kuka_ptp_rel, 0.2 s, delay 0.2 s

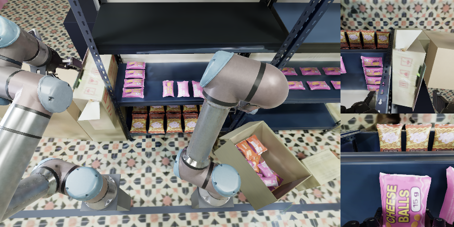R joints 64 -65 124 -175 -78 -22, 613 -357 596, 49 -1 -87, 0 100 -1, 63. L joints 72 -127 112 -103 -81 -16, 374 336 993, 50 1 -87, -3 100 -1, 88. Camera -147 -35 1507, 53 -3 -85, -3 -100 2

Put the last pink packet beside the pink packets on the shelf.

R: PTP_REL {A1 0.01, A2 0.27, A3 -0.02, A4 -0.25, A5 0.00, A6 0.01}
R: GRIP(63.0)
